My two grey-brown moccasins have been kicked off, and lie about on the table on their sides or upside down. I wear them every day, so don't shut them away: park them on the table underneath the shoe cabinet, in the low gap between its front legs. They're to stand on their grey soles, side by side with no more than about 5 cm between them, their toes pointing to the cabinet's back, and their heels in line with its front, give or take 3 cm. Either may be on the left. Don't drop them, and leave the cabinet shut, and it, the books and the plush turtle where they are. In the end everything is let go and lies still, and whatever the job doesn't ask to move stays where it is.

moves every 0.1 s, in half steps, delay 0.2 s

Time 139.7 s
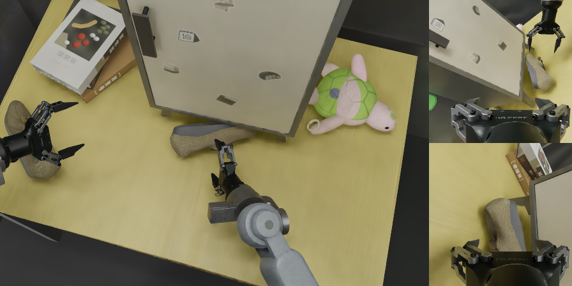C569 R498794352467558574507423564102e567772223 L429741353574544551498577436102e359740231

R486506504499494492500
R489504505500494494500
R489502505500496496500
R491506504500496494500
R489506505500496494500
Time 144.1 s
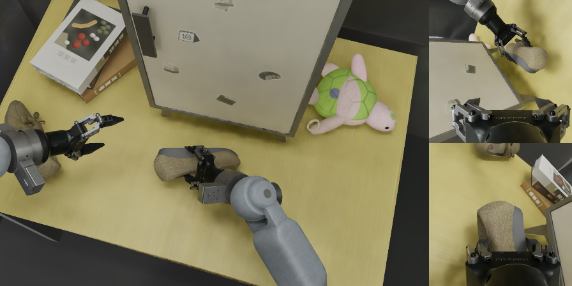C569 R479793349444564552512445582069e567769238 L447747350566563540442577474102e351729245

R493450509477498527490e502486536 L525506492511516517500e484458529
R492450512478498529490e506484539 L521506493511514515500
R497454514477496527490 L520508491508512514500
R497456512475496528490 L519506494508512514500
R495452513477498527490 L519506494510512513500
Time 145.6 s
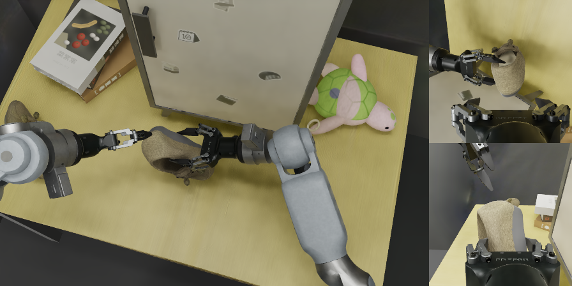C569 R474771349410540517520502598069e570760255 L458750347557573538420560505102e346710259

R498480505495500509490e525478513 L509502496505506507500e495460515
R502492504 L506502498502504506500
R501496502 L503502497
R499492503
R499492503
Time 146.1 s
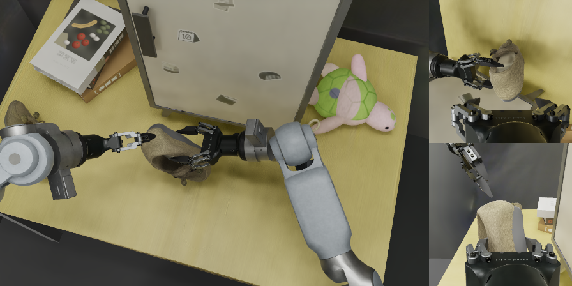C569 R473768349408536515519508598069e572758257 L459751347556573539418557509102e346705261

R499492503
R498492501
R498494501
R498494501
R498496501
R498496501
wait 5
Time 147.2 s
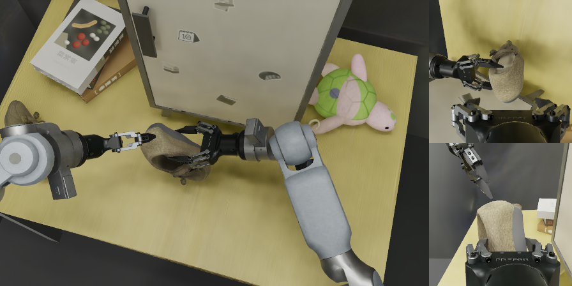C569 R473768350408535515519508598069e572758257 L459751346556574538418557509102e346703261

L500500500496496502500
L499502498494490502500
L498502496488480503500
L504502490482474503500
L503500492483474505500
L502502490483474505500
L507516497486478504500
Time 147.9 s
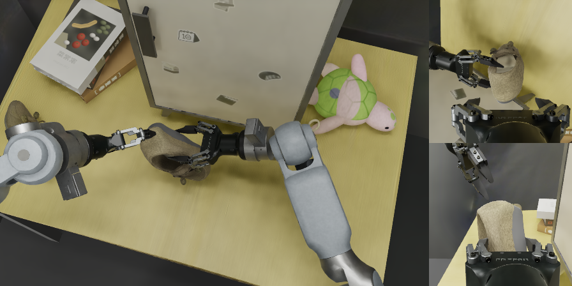C569 R473767350408535515519507598069e572758257 L459751346547579539417555487102e347692268

L515530505490486502500
L515540509494494500500
L511536515
L509532511
L508524509
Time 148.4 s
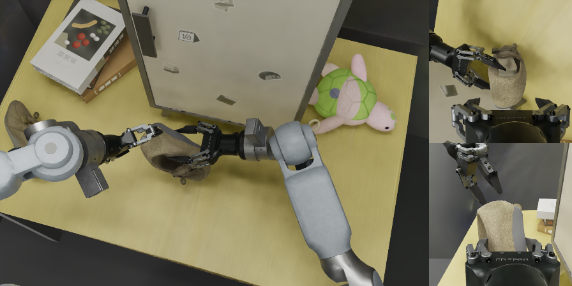C569 R473767350408535515519507598069e572758257 L463756347542582538419553475102e351676277

L506520508
L505516507
L505512507
L505512507
L505512507
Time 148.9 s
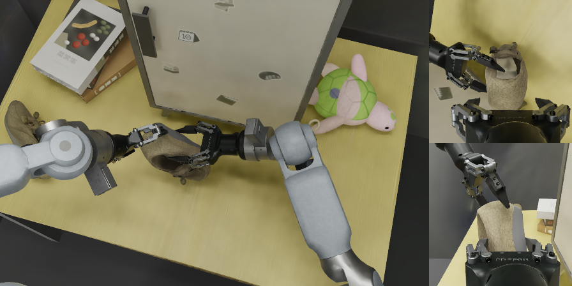C569 R473767350408535515519507598069e572758257 L465761349542583538419553475102e355671283

L502512506
L502506504500498500460
L499502503500498500460
L500500500500498500460
L499500498498498501460
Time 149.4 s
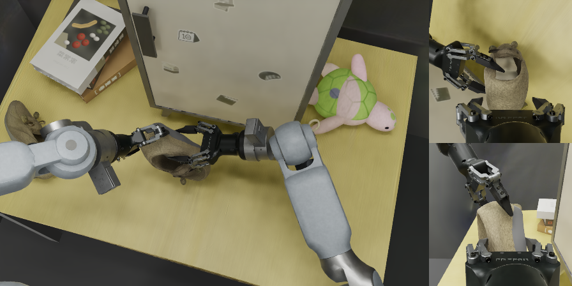C569 R473767350408535515519507598069e572758257 L466764350542582538419553475083e357670285

L497502499499498503460
L497502499499498503460
L499502498500500500460
hold
hold
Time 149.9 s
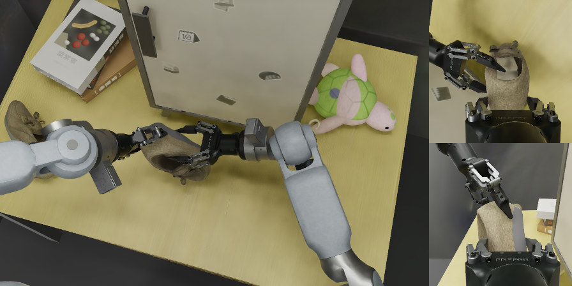C569 R473767350408535515519507598069e572758257 L466763351541583538419553474071e357669286

hold
hold
R500500500500500500534
R500500500500500500534
R500500500500500500529
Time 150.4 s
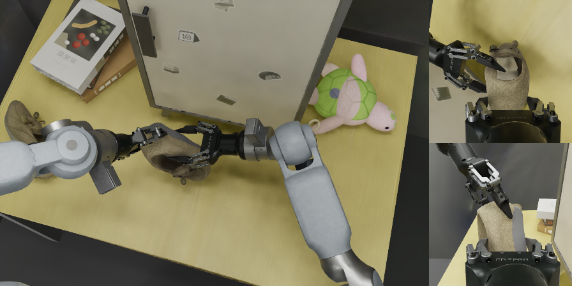C569 R473767350408535515519507598072e572758257 L466764350542583538419553474071e357669285

R502504499499500498512 L503494503
R502504499 L503494503
R500504500 L503494503
R500504500 L503496503
hold
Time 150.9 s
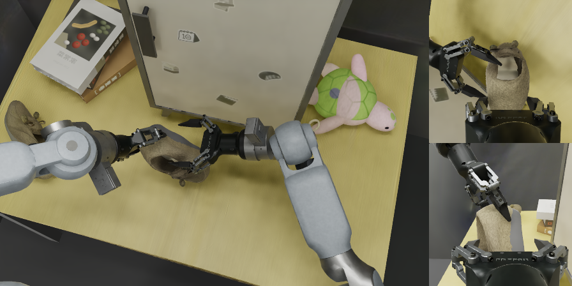C569 R473767350408535515519507598101e572758257 L465764350541583538419552474071e357669285

R518496497
R534490494
R556478494 L497504499497496497490
R565472494 L497508497495492493490
R565472494e553474486 L496508500495490493490
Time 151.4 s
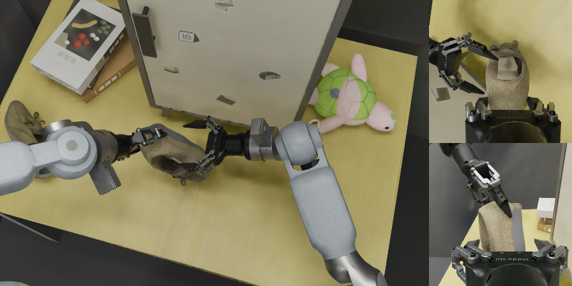C569 R477766349408536515518508598101e575757256 L466764350542583538419553474071e357670285

R560476492496504506500e550478479 L493518494488482488490
R558482488491508510500 L492526491483476481490
R544490486485512517500 L489530489483472479490
R530496483481516521500 L489530489483472479490
R521500483478516525500 L490530487482472477490
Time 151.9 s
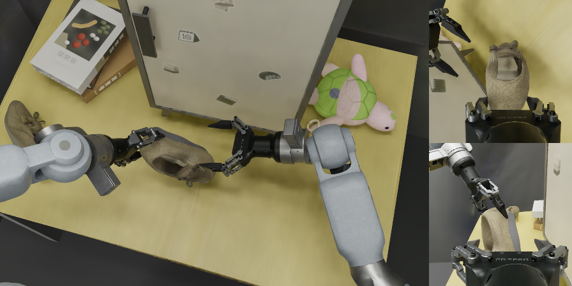C569 R492760346406531517522513597101e585754250 L465767349546581537431559458071e354675282

R521498483478516525500e509518444 L488532488482472477490
R522500484478518525500e510514441 L489532489483472479490
R523504482479518522500 L489530489483472479490
R520502481478516525500 L488530488483472479490
R521498483479516526500 L486532488482470477490
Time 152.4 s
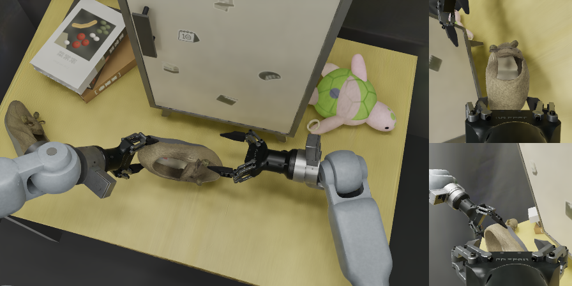C569 R498759342405513528530539587101e586759235 L463775346554576537460562432071e349685274

R522498484480518524500e503510440 L488532488482472477490
R521498483480516524500e510502441 L488532488481472480490
R515504485485510515500 L488532488481472480490
R511504489488508512500 L488532488483472479490
R507498495494506507500e519488483 L488538488482472477490
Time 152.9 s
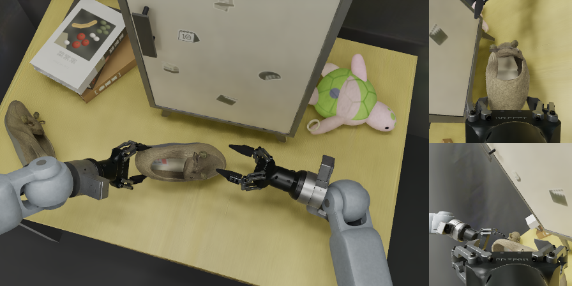C569 R503758339408500538531559575101e585762223 L461781344558571539489555417071e346691268

Re531478496 L490542487482474477490
R499504498 L487546486483472479490
L487548486483472479490
L489548483481474480490
Re528478505 L486548487481474480490
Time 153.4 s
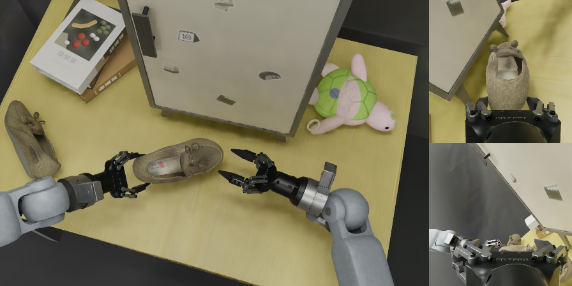C569 R504758338409498541531563571101e589760220 L459791341562564545525539411071e347692268

Re534472508 L487546486483474479490
R501504497 L487550484483474479490
L486550482481474480490
L487548486483474479490
Re526476506 L494544492485474480490
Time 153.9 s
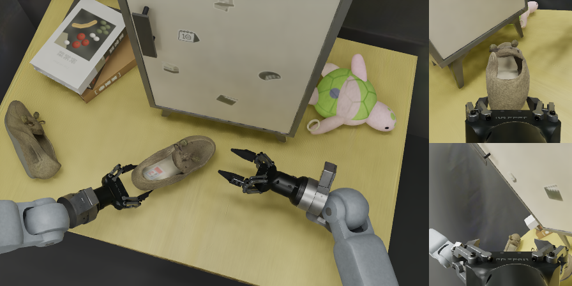C569 R504758338409498541531563571101e592758220 L456800338563559550550519415071e352687280

Re530474509 L497544493484474483490
R502504499 L521532515490472487490
L542522537495470493490
L547510530498482496490
Re518480507 L547508528499482498490e567520565
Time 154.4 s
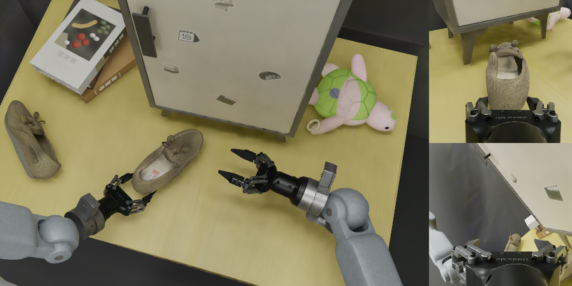C569 R504758338409498541531563571101e595755221 L456810340556556560573501431071e362691296

Re521478509 L545510540500476500490e581524572
L562504543501478497490
L554508547499478498490
L553508549500478500490
L554504551502478499490e587522546
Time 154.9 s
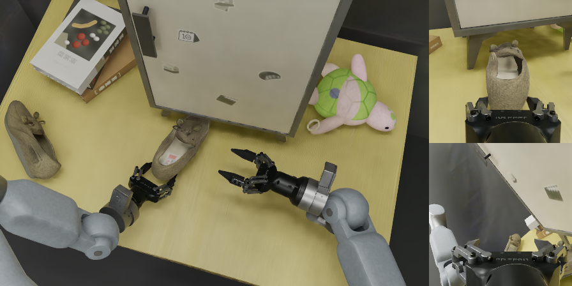C569 R504758338409498541531563571101e597753222 L468812350543556571585500448071e380698313

Re514484507 L551504554502482499490e582512539
Re516484506 L547502560502486499490
L541498567502484499490
L525500539502492499490
L526500541502494499490e544496516
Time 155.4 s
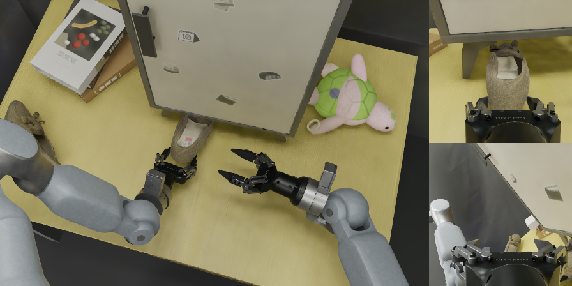C569 R504758338409498541531563571101e599751222 L481814365529556577594499466071e399703323

L528506551501490502490e555496518
L542494563503490501490
Re511488506 L524496546502492499490
Re511488506 L516502537502494499490
L513508531e534492508
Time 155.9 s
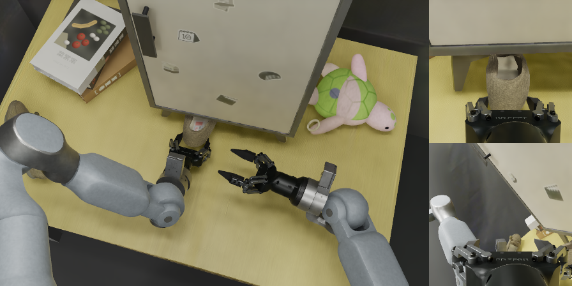C569 R504758338409498541531563571101e599751222 L488814375523556580596500472071e409704326

L515502531e536488509
L511498530503498501490
L506502524
L509502516
L504502509
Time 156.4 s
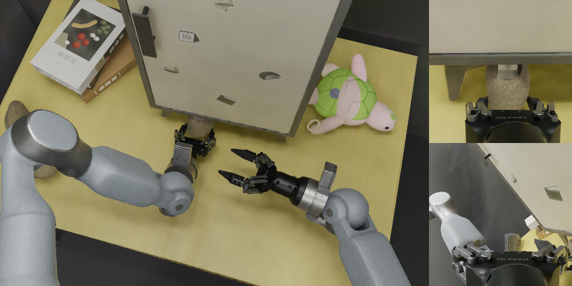C569 R504758338409498541531563571101e600750223 L491815383520556580597500476071e415703327

L504502509e519488505
L506502508e522486506
Re509490505 L508498514
Re509490505 L502502514
L503502512
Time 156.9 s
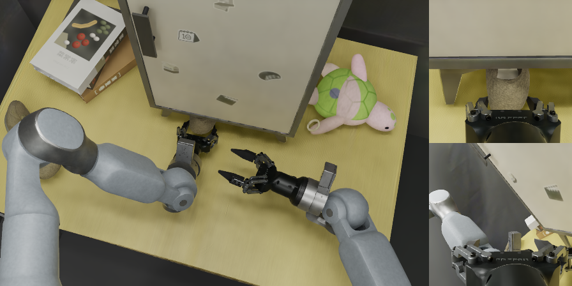C569 R504757338409497541531563571101e600749223 L492815385520556580597500476071e418702328

L502502506500500500521
L504502500500500500521
L504502498500500500519
L502502499500500500506
hold
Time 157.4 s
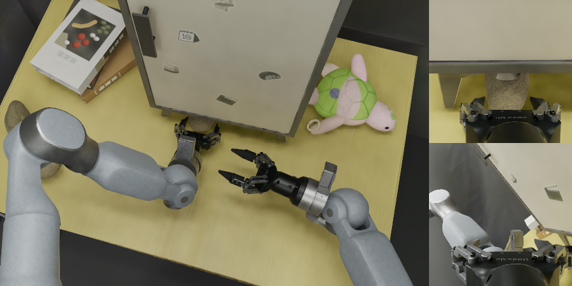C569 R504758338409498541531563571101e601748223 L492815387520556581597500476090e419702328

hold
hold
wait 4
L498494490500504500511
L495486483500506500511
L488468462499510498496
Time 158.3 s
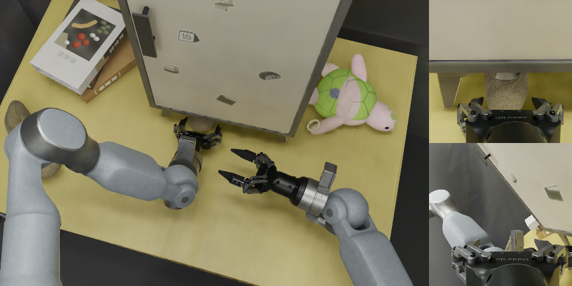C569 R504758338409498541531563571101e601748224 L493815386521556581597500475093e417700328

L484454446499516498492
L471446432498518501493
L466440425497518499500
L455452439497512497510
L444468454495506498510
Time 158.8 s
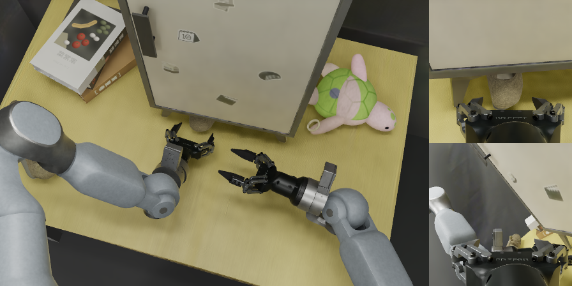C569 R504758338409498541531563571101e601748224 L488805376530555578593500464092e408692326

L449478467495502498508e419488467
L447486477495498498500e415502462
L436492482494492496500
L430494484492492497500
L459496489495496498500
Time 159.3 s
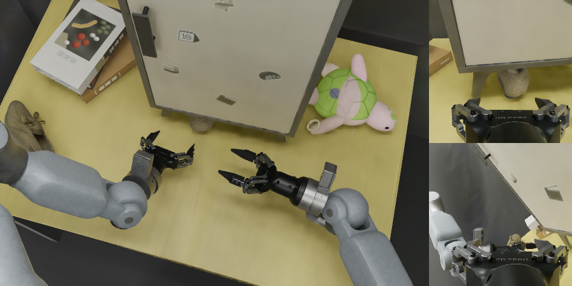C569 R504758338409498541531563571101e601748224 L472798367533558575593496463101e387686318

L456496493497496497500e448502463
L443496489494494496500e431504449
L424498489492490497500
L457496492497494497500
L456498493497494497500
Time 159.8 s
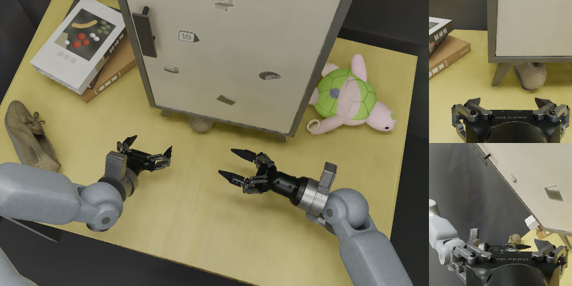C569 R504758338409498541531563571101e601748224 L459798365531560574594492467101e373685308

L441494490495494498500
L422498490493490499500
L456496493497494497500
L457496492497494497500e454512437
L443496489494494496500e443518411
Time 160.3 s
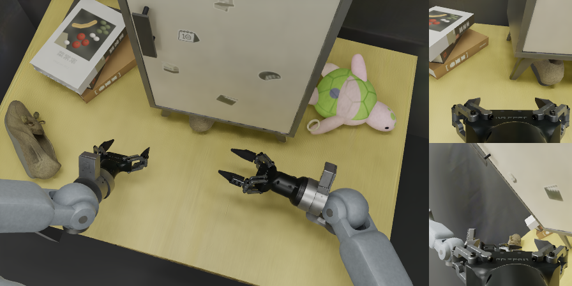C569 R504758338409498541531563571101e601748224 L443797363527563573596489474101e359685292

L426496490493490494500
L455494495497494497500
L455496495497494497500
L443494494497494497500
L425498493494490496500
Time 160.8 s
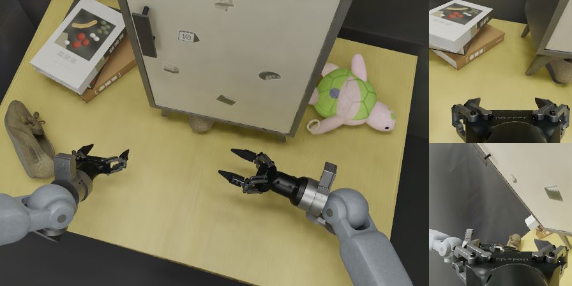C569 R504758338409498541531563571101e601748224 L430797360526566571597485479101e349690272

L454494500497494497500
L451492501498492496500
L439492495497492497500
L421498492495490498500
L452496499497494497500
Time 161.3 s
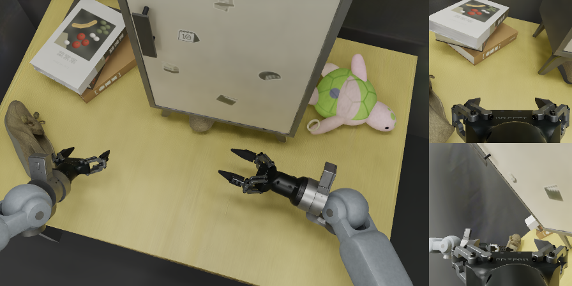C569 R504758338409498541531563571101e601748224 L417796358523568569597482485101e343698252

L449498498497492497500
L439496493495492498500
L420498490495490498500
L448496496497494497500
L446500497495492498500
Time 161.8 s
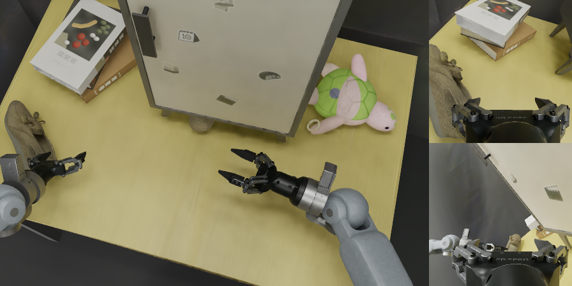C569 R504758338409498541531563571101e601748224 L400796356521571567597478493101e344702235

L438498496491488495500
L430498495492486497500e505508470
L435496499487482495500
L440498502483478492500
L455494511491484495500
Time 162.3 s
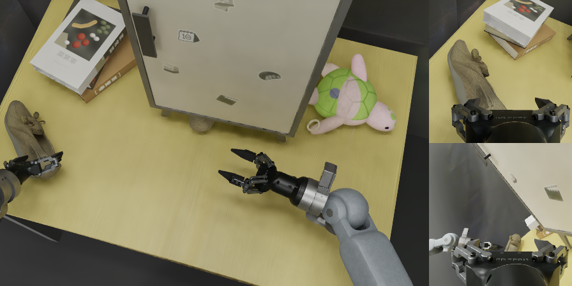C569 R504758338409498541531563571101e601748224 L387796354517576563596474506101e344703229

L465496508490486496500e494482518
L464496507486482493500e494476526
L463496509487482495500
L475502502493490499500
L483498505495494498500
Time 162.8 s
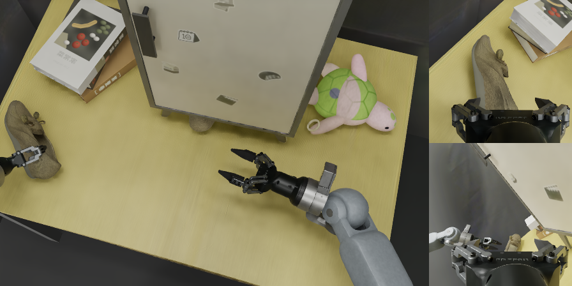C569 R504758338409498541531563571101e601748224 L378795356513581557592469522101e344701232

L482498503494490496500e496480517
L479496507495490498500e495476519
L481500501493492499500
L484500503493492499500
L484498503495492498500
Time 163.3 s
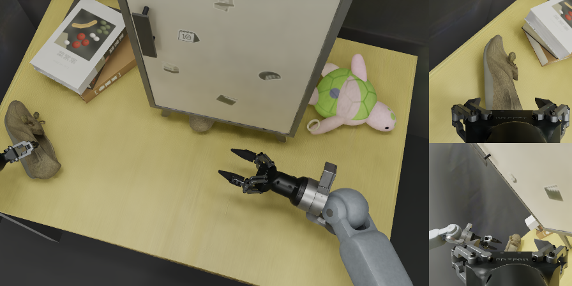C569 R504758338409498541531563571101e601748224 L373795356511585552589468533101e343698235

L484496504494494496500
L488498503e498486512
L493496505e499486507
hold
hold
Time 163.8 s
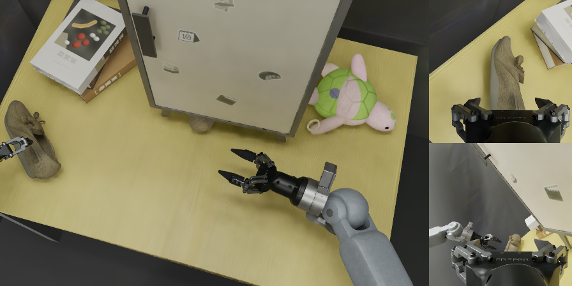C569 R504758338409498541531563571101e601748224 L370795357511586549587468538101e343696238

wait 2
R487500499501500497500 L501510508501500502500
R475500498500502496500 L503520518500500504500
R448496489502504490500 L505538526
R428496483501506487500 L502548532500500504500
R439492480501502491500 L498536520
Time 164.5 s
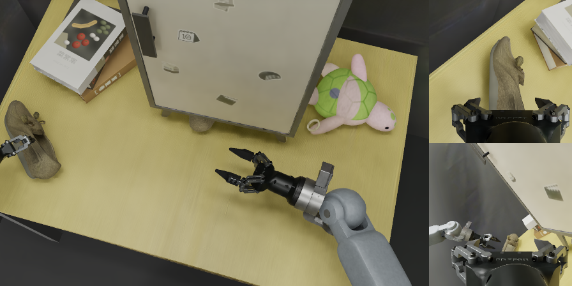C569 R500759339411502545537561570101e601749223 L371799361509586550587469537101e343695244

R439490480502502490500 L500540520
R435496486501506487500 L500554526
R423492476502502488500 L500550522
R426492479502502488500 L495538515
R433494480502504490500 L494520507500498500460
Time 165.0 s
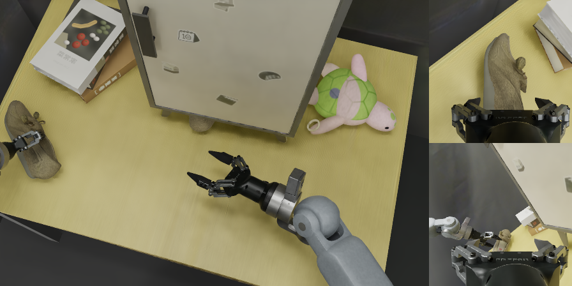C569 R487758336414512549547556568101e598751223 L373809367508586550588470537101e344693256

R437492479502504490500 L496508500500500500460
R442496481501502491500 L497496497500500500460
R443492483501502493500 L499488498500500500460
R451494486501502493500 L504470500502500499460
R454494485501502493500e492500527 L510454504503500497460
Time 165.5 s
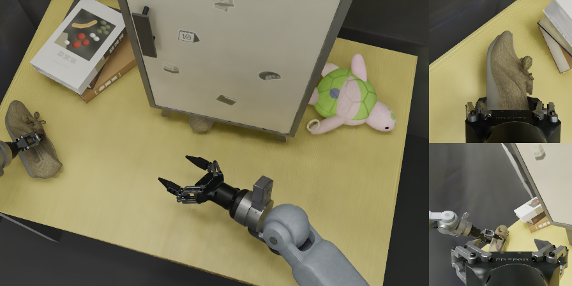C569 R473758334418520554556550566101e593756227 L372812368508587549588470538071e344692260

R460496487501502493500e497496529 L528444499507500491460
R460494487503500492500 L542438495510500487490
R472494490 L534458494507500491490
R475494491501500497500 L542460495510500487490
R476496495500502496500e497496523 L552454489512500482490
